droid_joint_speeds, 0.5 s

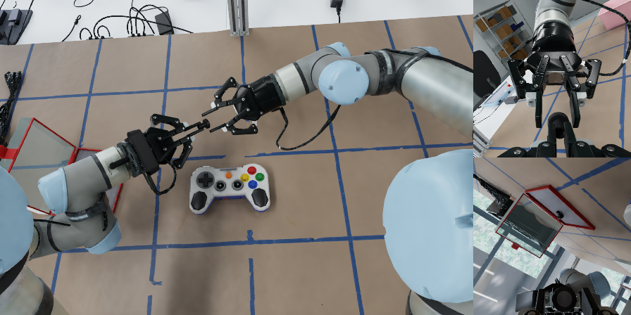R joints 96 -55 89 -86 -19 18, 557 71 187, -28 93 -25, -78 -37 -51, 37. L joints -78 -121 -135 39 26 64, 539 103 191, 54 -80 -25, -78 -37 -50, 11. Camera 171 -12 823, 42 4 -91, -3 -100 -6

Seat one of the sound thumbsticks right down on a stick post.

[0.00, 0.00, 0.00, 0.00, 0.00, 0.00, 1.00, 0.00, 0.00, 0.00, 0.00, 0.00, 0.00, 1.00]
